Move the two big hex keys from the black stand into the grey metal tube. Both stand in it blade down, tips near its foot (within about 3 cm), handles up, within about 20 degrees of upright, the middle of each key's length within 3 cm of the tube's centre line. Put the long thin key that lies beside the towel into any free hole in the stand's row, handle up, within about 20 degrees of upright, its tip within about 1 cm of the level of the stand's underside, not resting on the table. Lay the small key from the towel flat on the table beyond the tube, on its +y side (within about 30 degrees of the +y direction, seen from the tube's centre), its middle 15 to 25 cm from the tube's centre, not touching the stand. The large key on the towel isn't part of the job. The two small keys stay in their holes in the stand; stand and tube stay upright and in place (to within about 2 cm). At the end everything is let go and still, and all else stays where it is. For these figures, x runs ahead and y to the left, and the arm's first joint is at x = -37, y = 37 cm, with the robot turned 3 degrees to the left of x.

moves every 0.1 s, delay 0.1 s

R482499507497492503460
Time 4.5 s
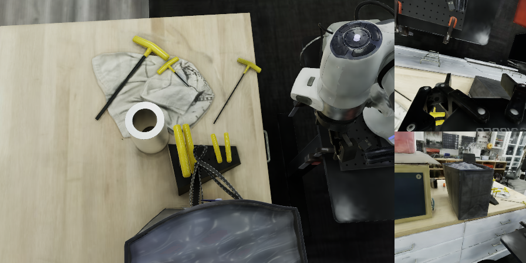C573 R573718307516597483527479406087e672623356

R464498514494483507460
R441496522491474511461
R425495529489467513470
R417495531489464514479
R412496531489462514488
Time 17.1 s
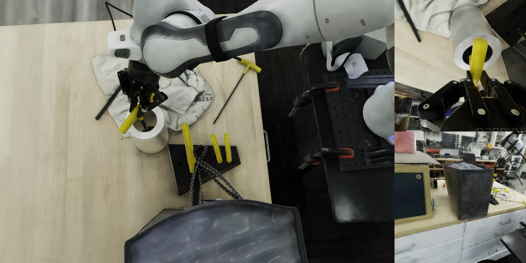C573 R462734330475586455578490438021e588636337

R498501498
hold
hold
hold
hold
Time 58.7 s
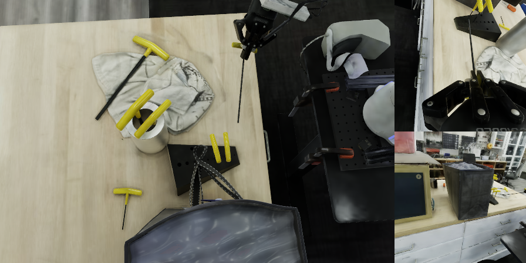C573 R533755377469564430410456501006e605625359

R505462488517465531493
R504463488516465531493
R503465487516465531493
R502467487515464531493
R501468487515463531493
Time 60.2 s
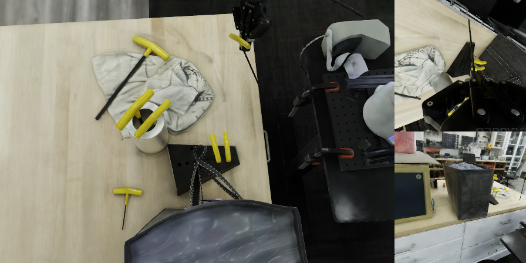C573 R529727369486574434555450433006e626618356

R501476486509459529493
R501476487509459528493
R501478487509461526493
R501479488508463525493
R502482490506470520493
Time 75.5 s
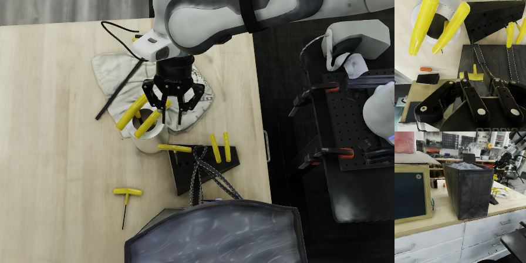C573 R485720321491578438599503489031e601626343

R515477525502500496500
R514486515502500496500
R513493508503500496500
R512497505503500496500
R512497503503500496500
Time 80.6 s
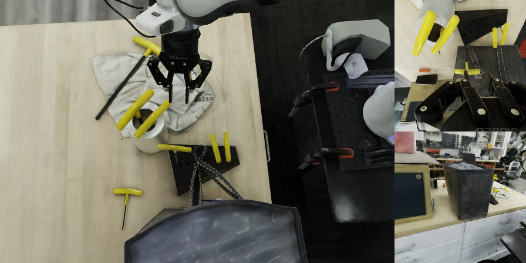C573 R489712329495579439599499490031e605624345

done
